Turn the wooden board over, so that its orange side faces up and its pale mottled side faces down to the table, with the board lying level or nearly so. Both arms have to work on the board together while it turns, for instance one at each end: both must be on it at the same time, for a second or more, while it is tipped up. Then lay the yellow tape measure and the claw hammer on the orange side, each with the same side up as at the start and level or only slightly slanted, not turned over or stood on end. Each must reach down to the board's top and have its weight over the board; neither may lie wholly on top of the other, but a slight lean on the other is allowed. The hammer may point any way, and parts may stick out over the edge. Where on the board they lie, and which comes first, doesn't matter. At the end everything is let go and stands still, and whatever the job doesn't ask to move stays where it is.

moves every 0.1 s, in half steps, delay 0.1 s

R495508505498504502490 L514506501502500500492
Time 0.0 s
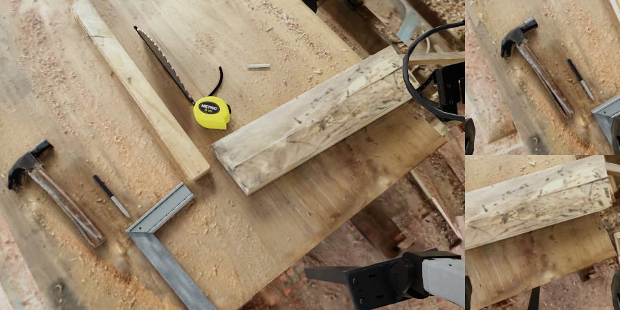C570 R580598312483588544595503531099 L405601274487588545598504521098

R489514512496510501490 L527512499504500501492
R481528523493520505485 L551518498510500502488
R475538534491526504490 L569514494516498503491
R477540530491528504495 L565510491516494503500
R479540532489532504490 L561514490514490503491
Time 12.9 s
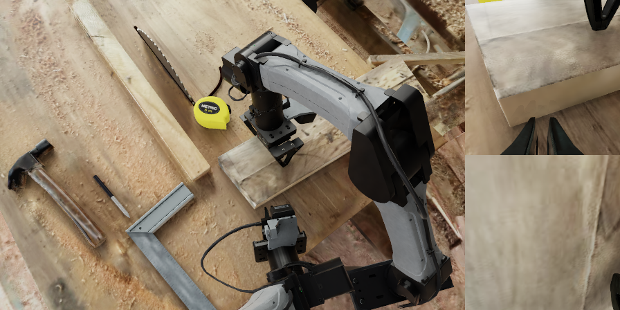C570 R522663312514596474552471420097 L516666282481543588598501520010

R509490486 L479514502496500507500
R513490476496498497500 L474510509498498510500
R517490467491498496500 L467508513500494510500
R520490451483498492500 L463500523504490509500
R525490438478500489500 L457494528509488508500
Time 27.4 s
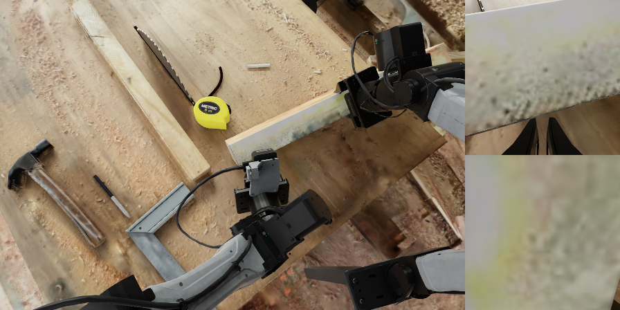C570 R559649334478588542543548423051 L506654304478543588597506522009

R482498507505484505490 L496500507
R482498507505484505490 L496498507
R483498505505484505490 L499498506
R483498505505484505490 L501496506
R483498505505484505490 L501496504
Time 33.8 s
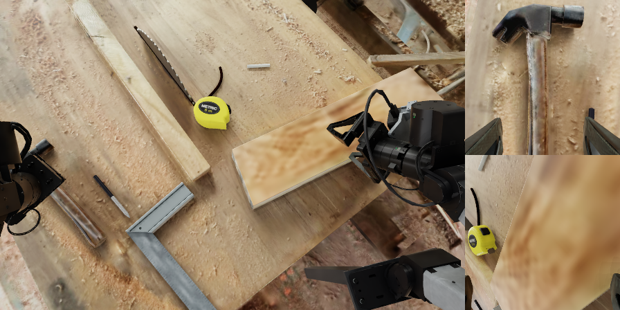C570 R553647312448570549568569475097 L399647286464589527566504575061

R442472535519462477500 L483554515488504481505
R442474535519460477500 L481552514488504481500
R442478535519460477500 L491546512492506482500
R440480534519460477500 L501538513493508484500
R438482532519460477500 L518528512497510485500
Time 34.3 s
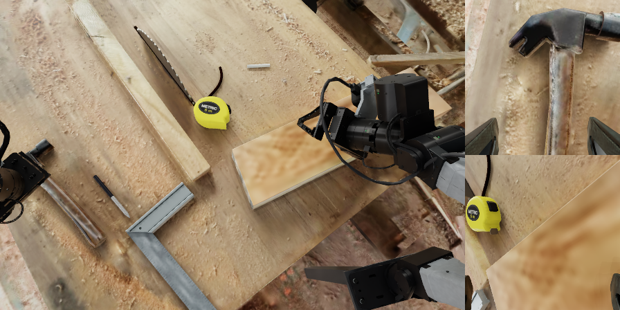C570 R541646317443572540579561502097 L391654287467592519563506578064

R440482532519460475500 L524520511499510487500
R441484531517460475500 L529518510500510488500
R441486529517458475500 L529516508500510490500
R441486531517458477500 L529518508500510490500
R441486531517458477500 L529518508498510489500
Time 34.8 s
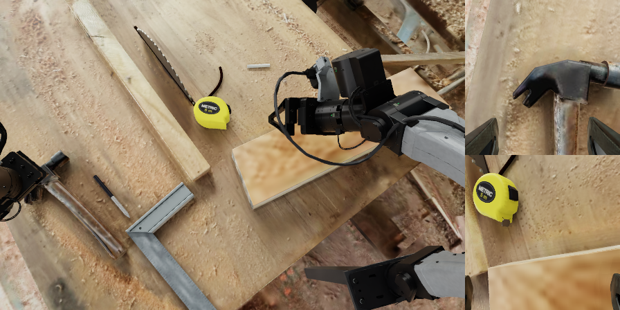C570 R527646323443577527581547535097 L390654288468593520563505577065

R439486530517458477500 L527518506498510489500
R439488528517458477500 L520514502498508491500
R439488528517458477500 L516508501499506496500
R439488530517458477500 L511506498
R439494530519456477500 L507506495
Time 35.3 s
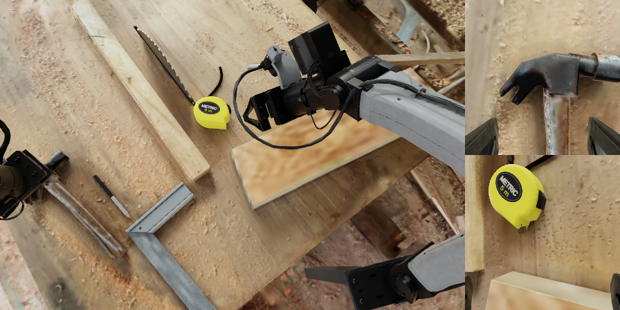C570 R513647329447583517571533563097 L393656289473594521566502575065

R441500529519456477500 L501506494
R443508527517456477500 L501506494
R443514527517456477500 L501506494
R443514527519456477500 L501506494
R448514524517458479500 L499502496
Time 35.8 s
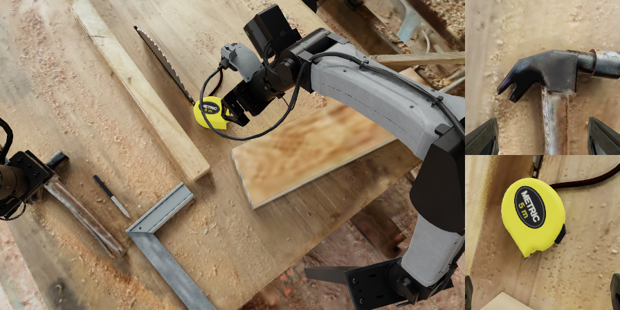C570 R502651334453588509553520583097 L393656288473594520566503575065

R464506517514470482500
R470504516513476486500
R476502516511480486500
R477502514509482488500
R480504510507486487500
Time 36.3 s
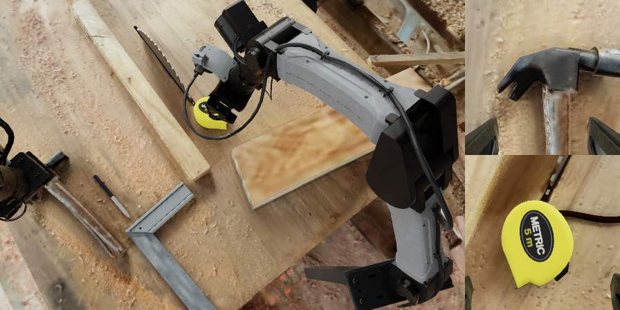C570 R494653338459591506535510593097 L393657288473594520566503575065

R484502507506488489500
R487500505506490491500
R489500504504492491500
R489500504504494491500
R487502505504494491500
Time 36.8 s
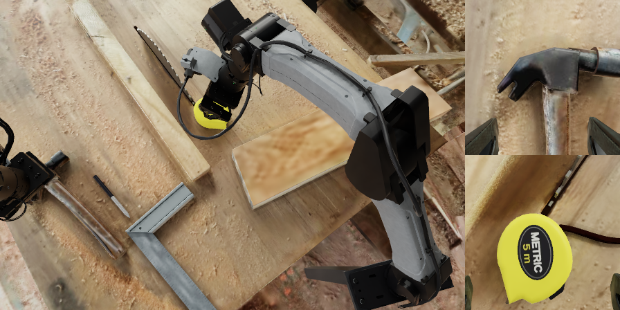C570 R491655340462592505526506596097 L393657288473594520566503575065

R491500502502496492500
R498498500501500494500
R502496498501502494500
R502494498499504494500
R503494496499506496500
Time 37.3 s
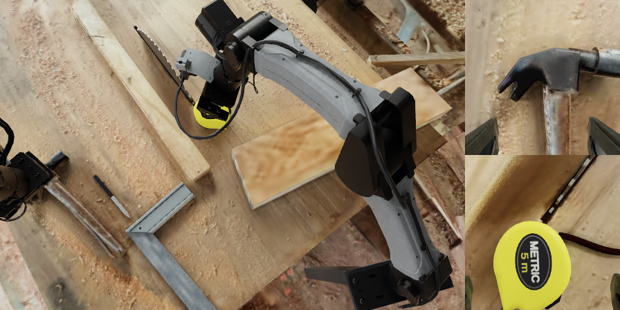C570 R490655340463593505523504597097 L393657288473594520566503575065

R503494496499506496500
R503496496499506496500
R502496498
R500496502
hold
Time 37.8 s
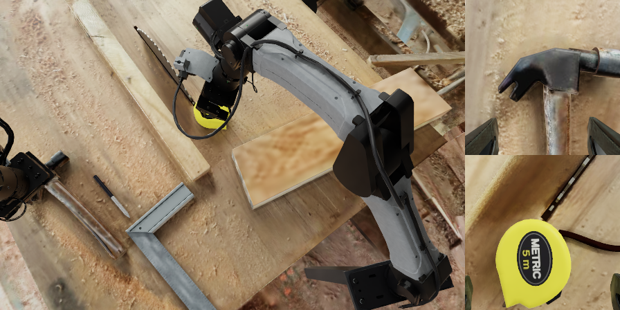C570 R490654340465593506524503597097 L393657288473594520566503575065

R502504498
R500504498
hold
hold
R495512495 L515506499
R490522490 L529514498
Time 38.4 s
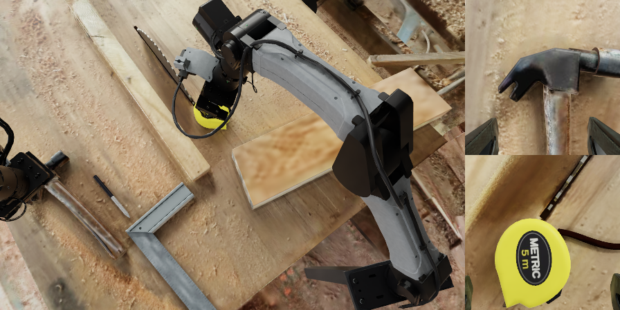C570 R490655340465594506525504597097 L393657288473594520566503575065

R488546489 L540532496
R495566487498502498500 L539540498
R502558488 L527534496500494498500
R508546489 L513532495500494498500
R507534495 L504532499500494500500
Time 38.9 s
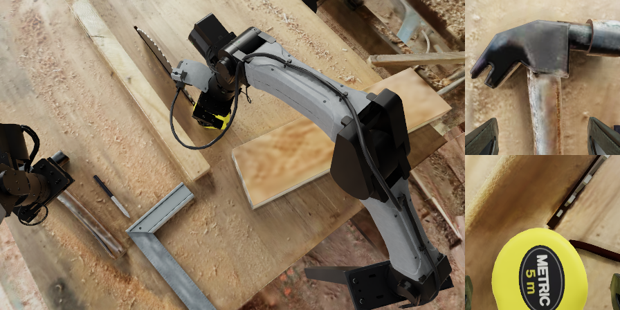C570 R487663339465593506525503597097 L399664288473594521568503574065

R507532495 L505536497
R507528495 L505536495496496499500
R507526495 L505538495495496497500
R508526493 L506538493493496496500
R508526493 L506536493495496497500
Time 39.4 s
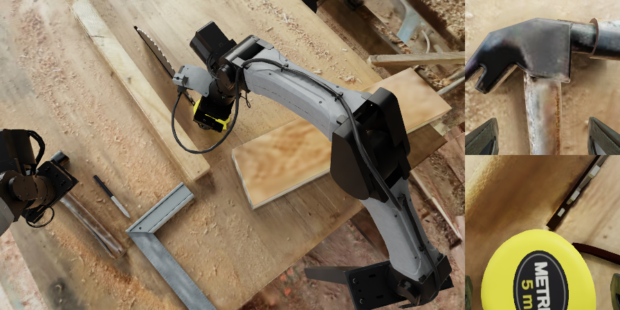C570 R487667339465593507526503597097 L399668288472593523567502574065

R508526493 L506536493495496497500
R507526495 L506536493495498497500
R508524493 L505532495495498497500
R508520493 L506526493493498496500
R508518493 L505522495495498497500
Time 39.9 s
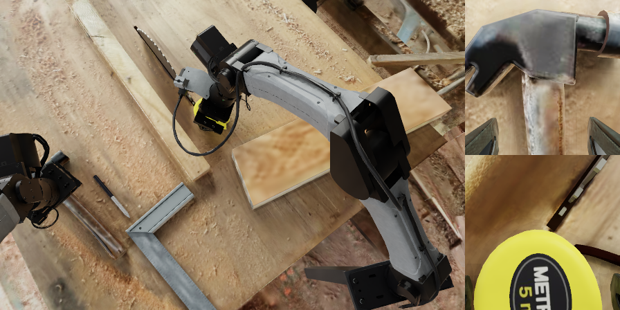C570 R487669339465593507526503597097 L399670288472593523567502575065

R505516495 L505520495495498497500
R507516495 L505518495495498497500
R507516495 L505518495495498497500
R505514495 L505514497
R505508497 L504508499
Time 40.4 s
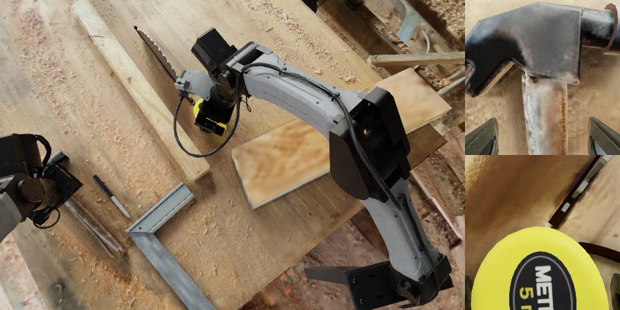C570 R488671338465594506526503597097 L400672287472594521566503575065

L502504498
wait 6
R500496502
R500496502
R500496502
R500496502
hold
R498496502
hold
hold
hold
R500496502
hold
L502506500
L502512500
L502516502
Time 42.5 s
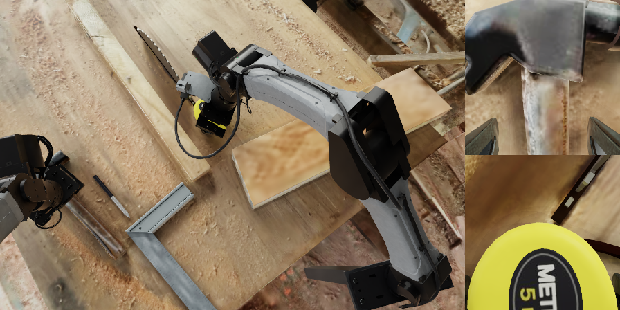C570 R488672338466594506526504597097 L400673287473594520566503575065

L499516504
L499514504
R500500500 L500500500
L500500500
hold
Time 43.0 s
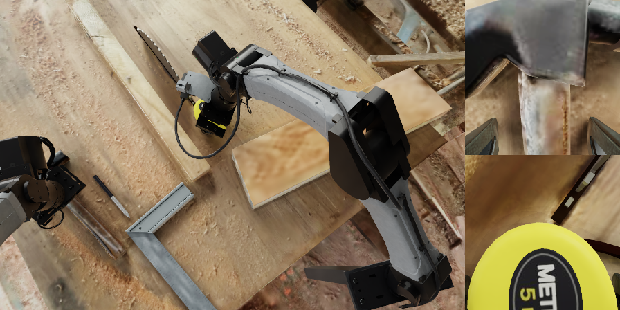C570 R488672338466594506526503597097 L400675287472594521566503575065

hold
L500498500
L500496500
R502500498500500500460 L500496500500500500460
R502502498498500500460 L500496500500500500460
R503502496498500498460 L500496502500500500460
R501502496498500500460 L498496500500500500470
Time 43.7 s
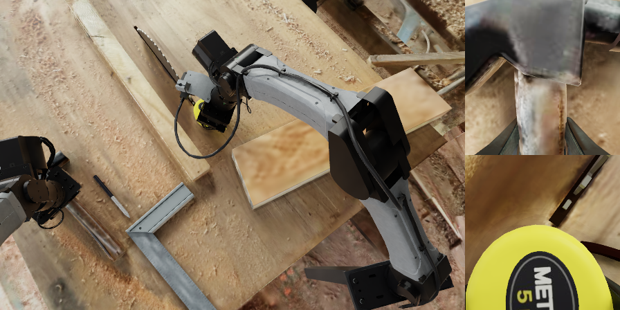C570 R488671338465594506526503596075 L400675287473594521566502575031

R503502496498500500460 L498496500500500500470
R502500498498500500460 L500496502500500500470
R503486496 L500482502
R501470496 L499466504
R498440500 L504436491
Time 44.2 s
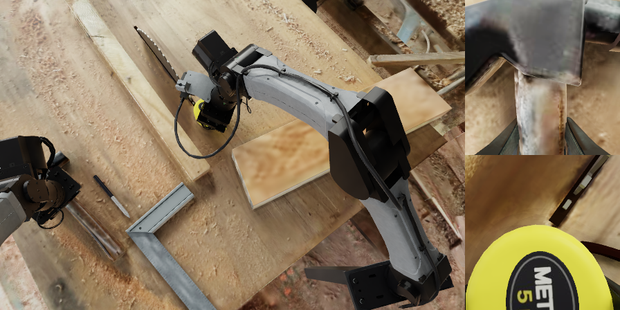C570 R488671338466594506526504596075 L400674287474595519566503575031

R495412505 L506410483505500503490
R483382513507500508490 L506380483513500507490
R476362519510498512490 L498356500522500511490
R476396519512500513490 L488372526530500514490
R478444518510500512490 L480398545532498515490
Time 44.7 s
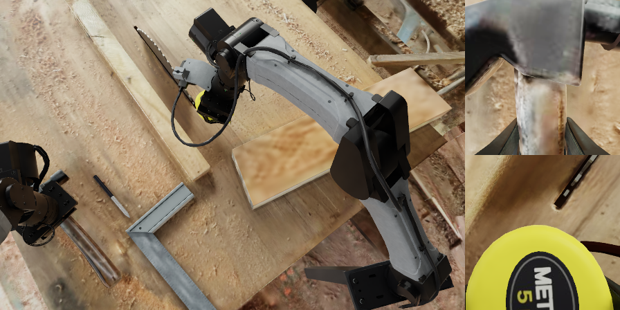C570 R489653337468595505526504596075 L405663275479597510567507574031

R488486508503500505490 L479426551530498514490
R490488508 L481438541524498513490
R490488508503500505490 L481438541524498513490
R488488510503498507490 L481438541524498513490
R491490506 L482442535522498513490
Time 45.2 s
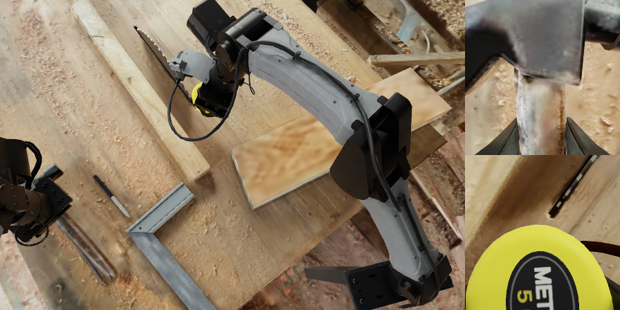C570 R489652338467594505526504596075 L404658278477596515567504575031

R491494504 L485458525516498511490
R494498501 L489480512509498508490
R496500501 L493496505
R496500501
hold
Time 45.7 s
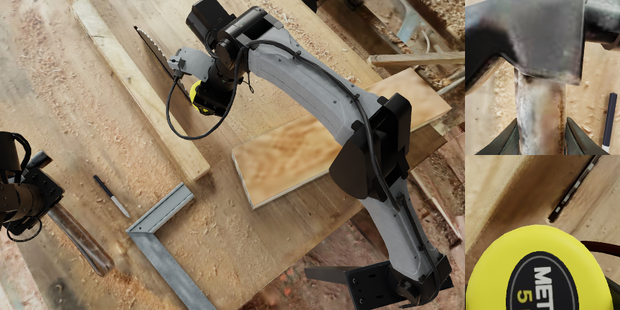C570 R488652338466594505526504596075 L403654280473594520566503575031

hold
hold
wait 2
R516496499502506498490 L514496503498506500490
R535494501502514498490 L527490506498514500490
R569490494498524498490 L549480510500522500490
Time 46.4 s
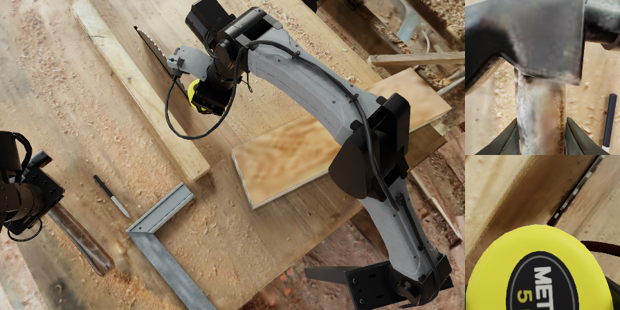C570 R488654338465594506526504597075 L404654281473594521567503574031

R595468495500532498490 L561472513500530500490
R599444504504538501490 L563466513500532498490
R603438507506540501490 L562462515500532498490
R602450503506540499490 L566462516500534498490
R605464497503540496490 L569464512500536498490
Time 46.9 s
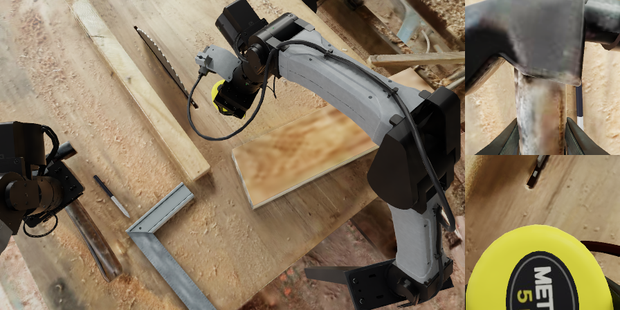C570 R505650338467594512545505589075 L418648286477594525581504558031

R607472496503542496490 L573468513500538498490
R609474498502542498490 L573472513501538496490
R609476498502542498490 L573476513501536496490
R609478496503542496490 L575484512499536496490
R608482494503542496490 L577490512497538495490
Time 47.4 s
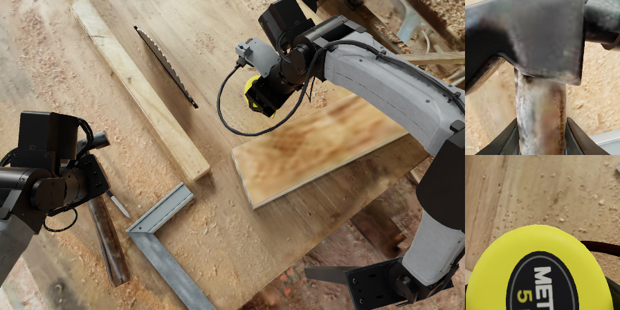C570 R521648338470594518562505578075 L431643290482593531591504541031

R606486493503542496490 L579498512496538497490
R608486494503542496490 L579504512495538497490
R610488492503542496490 L581512513492538498490
R608490492503542496490 L579516514490536498490
R608490492503542496490 L579516514490538498490
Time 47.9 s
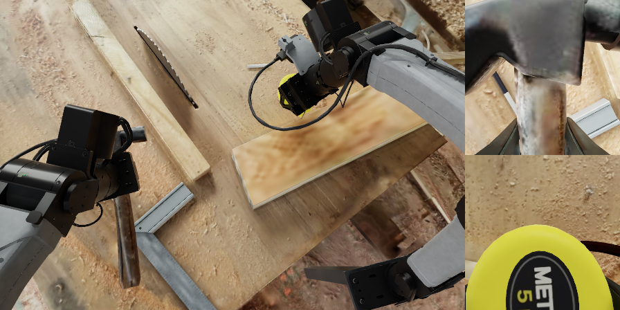C570 R539647338474594524578505562075 L447641294490593536598503519031

R608492490503540496490 L581514515493538496490
R606492489503540496490 L579512512493538496490
R607494487503540496490 L583512515493538496490
R605496487503540496490 L584512518493540496490
R605498487501540494490 L583512515493540496490
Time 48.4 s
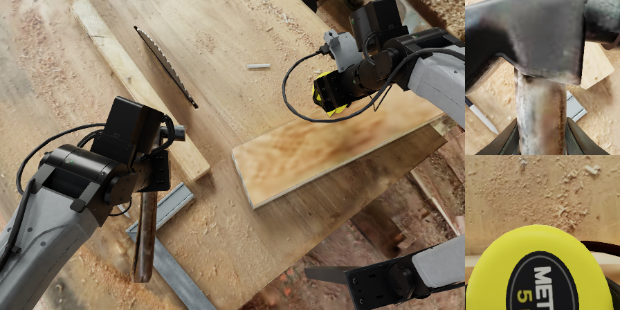C570 R557647338480593530590505543075 L462641298497593537600504498031

R605506485501540494490 L583514513493540496490
R603512485501540494490 L585514512493540496490
R600516482501540496490 L585514512492540498490
R598522482501540496490 L589516512492542498490
R598528480501540496490 L592516511492544498490
